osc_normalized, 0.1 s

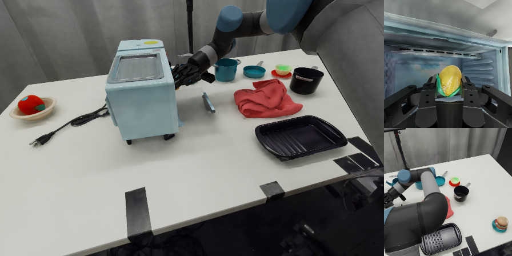R 747 204 120, -26 92 -31, -96 -27 0, 30. Camera 147 380 416, 72 -29 -63, -40 -92 -4

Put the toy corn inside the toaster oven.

[-0.020, 0.076, -0.008, 0.000, 0.000, 0.000, 0.99]
